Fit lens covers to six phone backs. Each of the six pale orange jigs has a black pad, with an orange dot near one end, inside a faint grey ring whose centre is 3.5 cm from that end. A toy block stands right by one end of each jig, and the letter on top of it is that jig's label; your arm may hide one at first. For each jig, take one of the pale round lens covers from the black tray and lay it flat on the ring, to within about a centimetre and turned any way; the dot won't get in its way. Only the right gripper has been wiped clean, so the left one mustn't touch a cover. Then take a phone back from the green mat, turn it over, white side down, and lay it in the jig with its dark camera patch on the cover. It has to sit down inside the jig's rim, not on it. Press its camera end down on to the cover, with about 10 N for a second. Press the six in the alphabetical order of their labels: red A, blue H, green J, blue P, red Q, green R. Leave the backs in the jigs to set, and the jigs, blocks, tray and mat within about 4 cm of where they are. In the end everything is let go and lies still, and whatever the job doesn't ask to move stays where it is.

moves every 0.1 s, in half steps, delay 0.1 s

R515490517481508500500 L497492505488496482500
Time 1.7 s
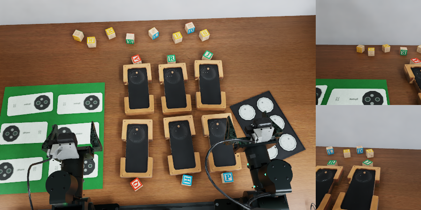C570 R564679309489504599599502511100 L442683305493505600600499507101

R531478533462514499500 L496484509475492462500
R548484551442522497500 L492466516464482438500
R557488562436524499500 L491442521464474424500
R556534556429524499500 L488448528461464417500
R556566549428522500500 L487462534461456414500
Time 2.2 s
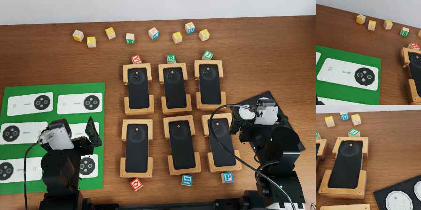C570 R570683316499544590600504500100 L441684307492537592595475519101

R551592524428520500481 L486482536458448419500
R548602510428518500481 L486496536454442424500
R540590500437514501477 L485512531453434433500
R537570503450512500486 L486524529452430439500
R525530509475508498494 L485534519450426448500
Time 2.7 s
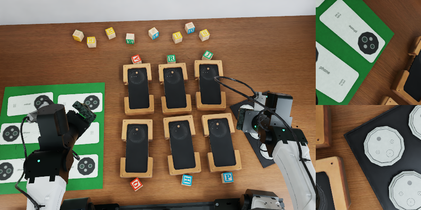C570 R578709317505587549599502486072 L440690312493578562564456563101

R517502514493504496500 L486540514448422456500
R513484516 L488546507445420464493
R511482517505502496500 L489550502442420471493
R511482517 L489544502449426479492
R511484517 L491538503458434484495
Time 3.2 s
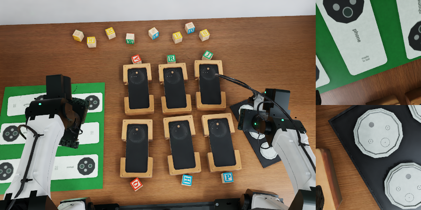C570 R580712316506591541599501484069 L439704310497599513518487597094

R509488511 L494516508478454490500
R505496503 L496500514493472496500
L497488515504484498500
L496488514504490501500
L495490511503492499500
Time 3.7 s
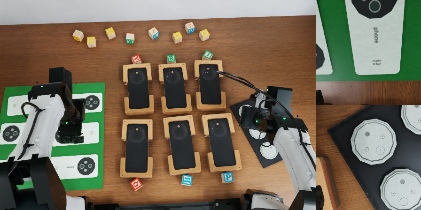C570 R581711318507590543599500483069 L439708309500600498497502600091

L494490513503494499500
L496492509
L498498506
hold
hold
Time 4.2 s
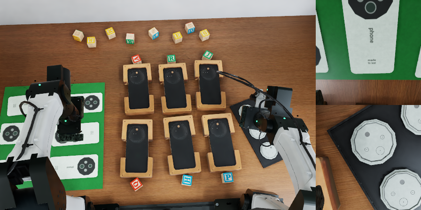C570 R581711318507590543599500484069 L438707310501600499494501600091

hold
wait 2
R503516517502500501500 L500528500
R506532530504500501500 L498556499
R507546540507500500500 L500582493
R505554537506498499500 L501596477491500499500
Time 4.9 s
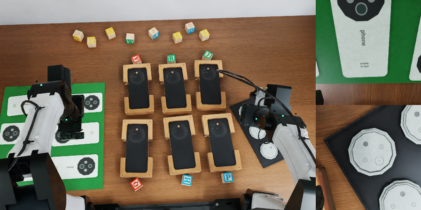C570 R582713322508589545599500483069 L438711313500600502494498600091

R504562527503498499500 L502568475491500499500
R504568519500498500500 L504538476493500500500
R500554500 L501516484
R496536485493500503500 L502512487
R493520481 L503512485
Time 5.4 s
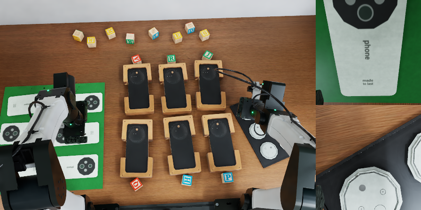C570 R584721331509586550599499484069 L438720312501600499494501600091

R495518482 L503512485
R494516484 L501510488
R494516484 L502504494
R494514487
R497510491
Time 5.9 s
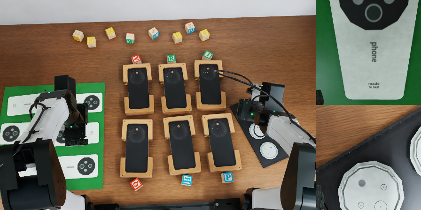C570 R584723330509587548599499484069 L438721310501600498493502600091

R498504496
hold
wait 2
R499512494497500501500 L498516503
R498524492492500502500 L498534506
R497534486489500502500 L502542501
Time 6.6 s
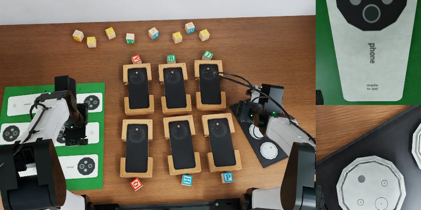C570 R584724329508588548599499484069 L438722311501600500493500600091

R497532486489500502500 L502546494493500500500
R498524489492500502500 L502542489493500500500
R498520492492500502500 L501536491493500500500
R499512494 L501526491493502500500
R499510497 L502518494
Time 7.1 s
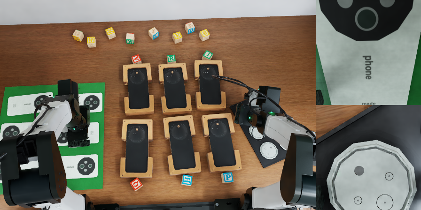C570 R583729327508590542599499484069 L438729311500600500493500600091

R499510497 L501512496
R499510497 L501510496
R499510497 L501510496
R499510497 L501510496
R499510497 L502508497
R499510497 L501506498
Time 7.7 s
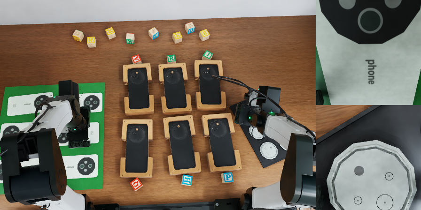C570 R583729327507590542599500484069 L438730311501600499493501600091

R499510497 L501506498
R499510497 L501506498
R501510496494500501475 L501506498498500499473
R499510497494500501475 L501506498498500499473
R501510496496500499488 L503504495497500501487
R501510496496500499491 L502502497498500499491
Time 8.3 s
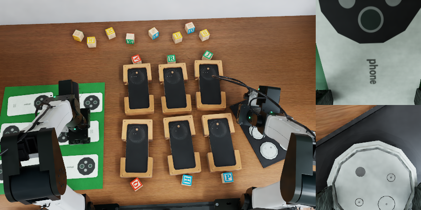C570 R583729327506590543599501484053 L438730312500600500493500600073

R501510496496500499491 L502502497498500499491
R501510496496500499491 L501502496498502499491
R501510496 L502502497
R501510496 L502502497
R503482507506500499490 L502502497
R505454518514500497490 L502502497
R501426517514500497490 L502478497
R495398518514500497490 L502454497
R450390539514496497490 L503428499
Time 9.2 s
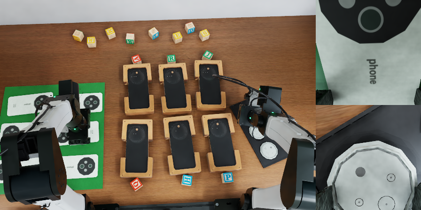C570 R583726325506591542599501484053 L438730310501600497493503600073

R410394560517494497490 L498406521511500502490
R370422565514494497490 L497392537518500502490
R362444560510498499490 L497392537521500502490
R359462558507502500490 L497420529518500502490
R359474553504504501490 L498446525518502502490
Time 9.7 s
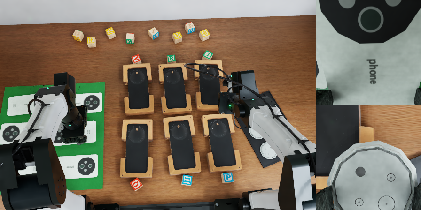C570 R563713333503589545600500494053 L438718308501600492493509599073

R357474554506504499490 L498462521513500502490
R354472557507504500490 L500466519513500502490
R354472557507504500490 L500466519513500502490
R353472556506502502490 L500466519513500502490
R351472555506502502490 L499470516512502501490
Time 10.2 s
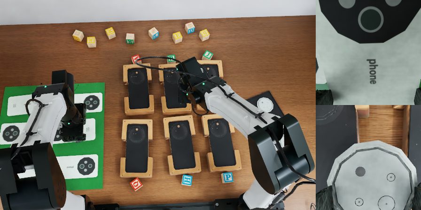C570 R528713343501591542600498501053 L438715310501600495493505600073

R347470554508500503490 L501480510507500500490
R345472553508500503490 L501492503
R345472553507498504490
R364474546507498504490
R383476540507498504490
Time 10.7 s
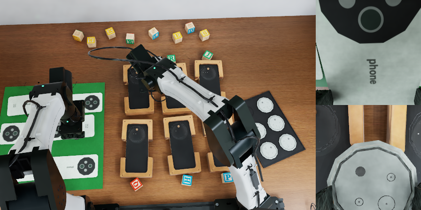C570 R499712351500592540600498506053 L438712311500600499493501600073

R427478526508502503490
R463478516508502503490
R487480508507504500490
R493478507507504500490
R493482507507502500490
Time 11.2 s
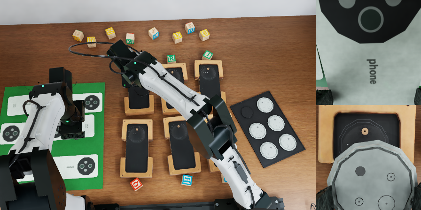C570 R486711356497591541600499507053 L438712311500600499493501600073

R494486506
R493488503
R493490500
R496494499
R497496501
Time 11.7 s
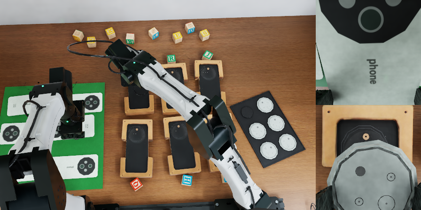C570 R485710356498590543600499507053 L438712311500600499493501600073

hold
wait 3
R496516514501500503490
R492534526502500504490
R488552536504500505490
R490562537
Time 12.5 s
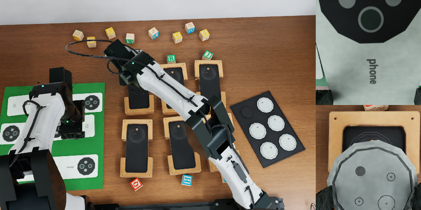C570 R483710358497589545600500507053 L438712311501600499493501600073

R496544524
R502520518
R504500512
R501494513
R503498509
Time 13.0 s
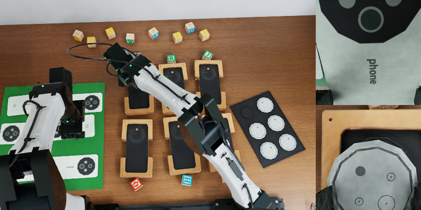C570 R481718361497589545600500506053 L438712311501600499493501600073

R503498509
R504498508
R502500504
hold
hold
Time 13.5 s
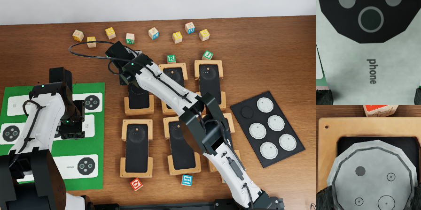C570 R482718362496589545600501506053 L438712311501600499493501600073

hold
hold
hold
R503514499
R508528498497500498490
R513536494493500493490
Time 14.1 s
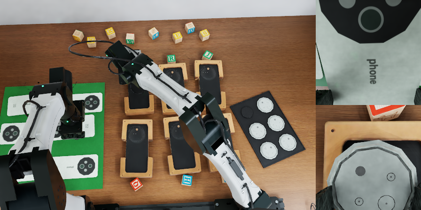C570 R481718363494588546600503507053 L438712311501600499493501600073

R517544489489502491490
R517540489491502492490
R512528493494502494490
R509514497
R509514497
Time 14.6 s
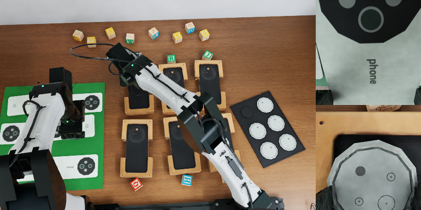C570 R482721362496590544600501507053 L438712311501600499493501600073

R509514497
R509512497
R509512497497502498514
R509512497497502498508
R508512496
R504512493
R504510493
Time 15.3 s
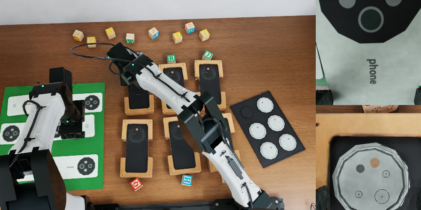C570 R483722363497590544600500507060 L438712311501600499493501600073

R503508495
R502506497
R496470502505500503500
R493436507509500508500
R492406509509500511500 L513484523512502493490
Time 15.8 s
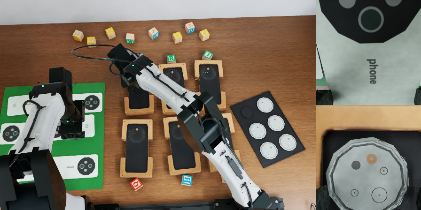C570 R483723362498590543600499507060 L438712311501600499493501600073

R492376512510502514500 L528468545522502488490
R490346534510512543500 L552444577542504477490
R486326558511524570500 L571428600553504470490
R497330563505530590500 L590420607560508460490
R502342554501532597500 L602420603560512456490
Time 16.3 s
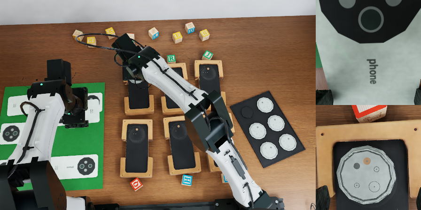C570 R485713365488590541599514500060 L444703324510597522495478597073

R508374527493526598500 L612432588559518450490
R509402508487518599500 L621444575559524448490
R520420487484510600500 L624468541551532448490
R531422475481506600500 L627492515541540448490
R546412452481496600500 L625508489538546451490
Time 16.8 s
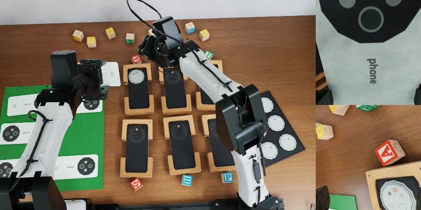C570 R493701375448571548572566481060 L464686347540566564495432573073

R556398434483488602500 L624512472539550452490
R564386403483478594507 L619518444536556457490
R567378381484470590507 L612522425533562462490
R550386382487466570526 L603520403527566470490
R533402388488464554523 L597512387525568476490
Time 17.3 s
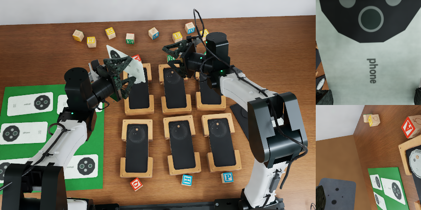C570 R510691365417533544524594475072 L486677345573518566492407535073

R504420404493464536521 L590506404517558482490
R484432415497468527511 L584512428508546488490
R481440442505476518505 L556532455493528496490
R485446464507484512500 L528540473487516498490
R491450477507488507500 L510540485486508500490
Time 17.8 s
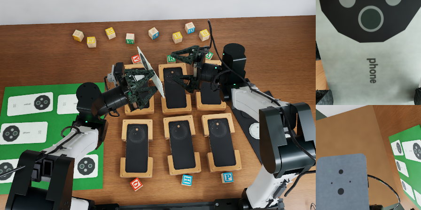C570 R513685352406518530508595470099 L501671332590499543490402519073

R492452483510492507500 L505540489487506501490
R491452484511492505500 L505540489488504499490
R493454486511494505500 L504540491490504501490
R495460489512494503500 L504534491489502502490
R497476493508496503500 L504518493494502501490
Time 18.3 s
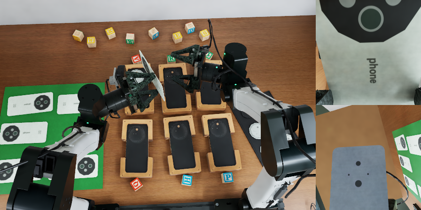C570 R512681350405515528507596472099 L501674331591501541490403523073

R497490498 L502506497
R497496501
hold
hold
hold
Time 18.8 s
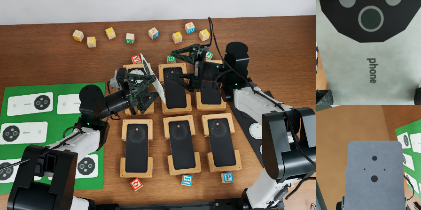C570 R512679349405514527506596474099 L502676330592502540491403525073

hold
R474498485500492500500
R449496469500484500500
R431494456498478499500
R428492453497476501500
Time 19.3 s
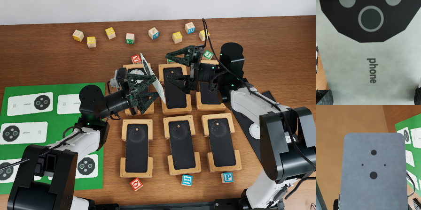C570 R507679346403514522508596474099 L502676330592502540491403524073

R445488464502482501500
R459486475503486502500
R478488490503492502500
R491488499
R497488505
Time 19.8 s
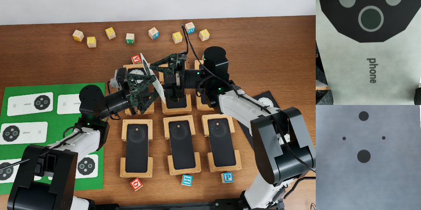C570 R497679339402514511511596473099 L502676330592502540491403524073

R498490506
R498490506
R498490506
R498492506
R499496504
hold
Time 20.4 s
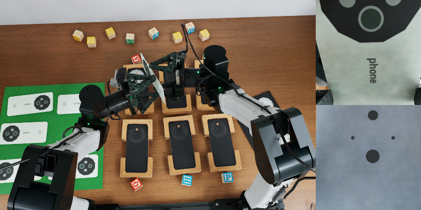C570 R497678339401513510510596474099 L502676330592502540491403524073

hold
hold
hold
R499502502498500499464
R499502502498500499464
R500504500498500499483
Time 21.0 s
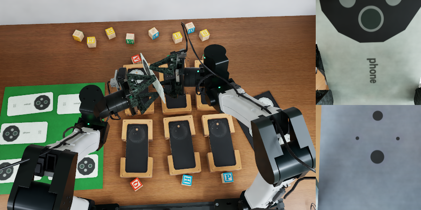C570 R497677339401513510510596475077 L502675330592501540491403524073

R500502500500500500491
R500502500500500500491
R500502500498500499491
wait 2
L500502500499500502528
L500502500500500500528
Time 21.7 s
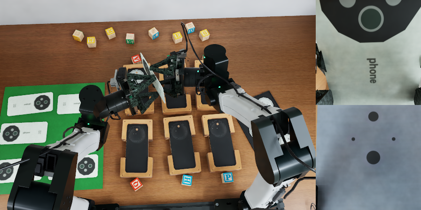C570 R497678339401513510510596474073 L502676330591501540491403524078

L500498500502500501517
L500496500
hold
L500496500
R517508525503510495490 L471498493500498500500
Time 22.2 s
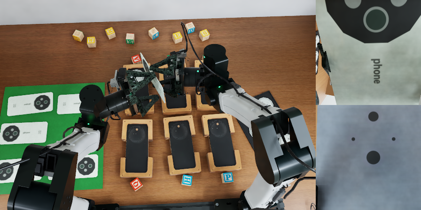C570 R497678339401514510511596474073 L502676330591502540491403525099

R533514548504520491490 L439502486497494501500
R501544578515534469490 L408514523490478508500
R471574601523544448490 L393516564488464514500
R455592600533542428490 L386518592490454519500
R452598583538536417490 L381510611495448526500
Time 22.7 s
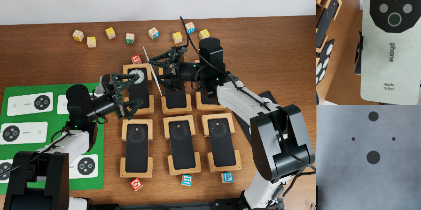C570 R495684348407530522523593471073 L488685334586514549492408539099

R472576568544526409490 L368516612493444532500
R489558560546520406490 L357530604487442537500
R506546549547510404490 L342532587480444542500
R515544539545504403490 L332524573477446545500
R526556527539496401490 L322508552475450548500
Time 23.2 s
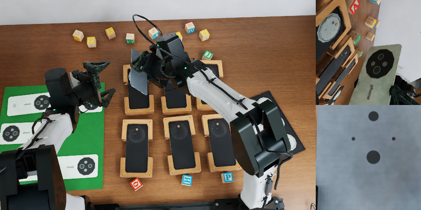C570 R486695354438569537569571483073 L462694349560542568494418556099

R529566517537492400490 L318500533471454551500
R534576513535486401490 L316496506466460552500
R539582507533484399490 L317496487460466553500
R522586507527486419490 L325502461455474550500
R503588509521490439490 L330506442452478547500
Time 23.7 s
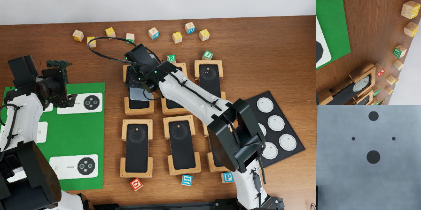C570 R487708352480586546598522502073 L430698347528576558494441580099

R491578511515498462490 L343518422450484543500
R486566510511502476490 L353526410447490540500
R494538513509504487490 L369536394445496533500
R501518513508504491490 L377542385441500528500
R506506513509504494490 L398556397448502523491
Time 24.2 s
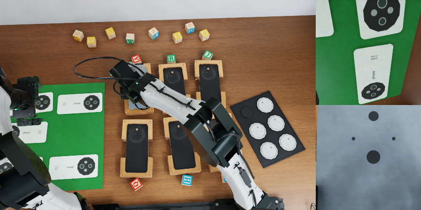C570 R484721352494587549600502508073 L405705326510597524494477597099

R506506513508504496490 L414568409455504521491
R506508509506504494490 L442574440468504515495
R506510509505504496490 L465582455477504509500
R506510506503504495490 L482560473487502506500
R503510502 L487532480489500505500
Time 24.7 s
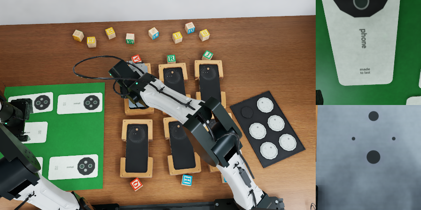C570 R485721353496585552600501507073 L394718313504600502498498600091

R502506501 L486510486494498506500
L485506490496496507500
L485506490497496505500
L487506491497496505500
L489506491496496502500
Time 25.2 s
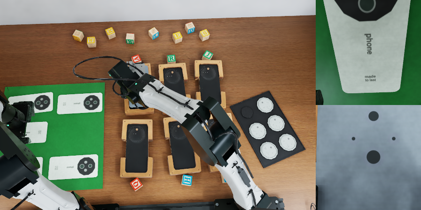C570 R485721354497585553600499506073 L393720312502600500499500600091

L493506493
L496504495
hold
hold
hold
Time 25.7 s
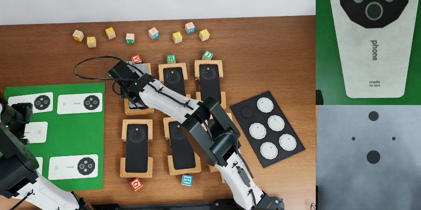C570 R485721354497585553600499506073 L392721311501600499498501600091

R501508498
R501514498502498501490
R501514498
R503514495
R509518489
R509518489
R509518489
R509518489
